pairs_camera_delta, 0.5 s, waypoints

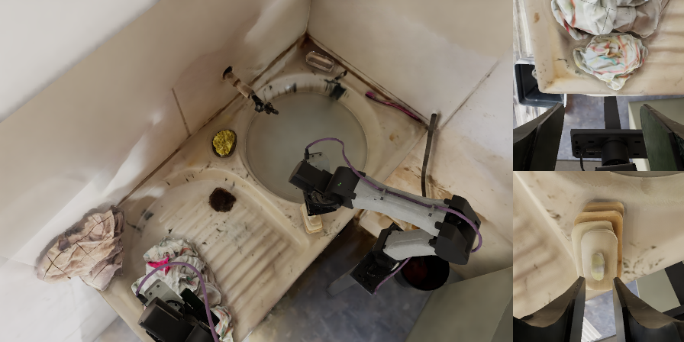R 161 102 1148, -11 9 99, 98 -18 13, 23. L -148 353 935, -30 9 95, 68 -67 28, 66. Camera 1214, 0 -37 -93

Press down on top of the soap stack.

R: position x=-2 y=-7 z=-7 rotation rx=-10.6 ry=+0.6 rz=-1.5 grip=-23 | L: position x=+0 y=+0 z=+0 rotation rx=+0.0 ry=+0.1 rz=+0.0 grip=-1
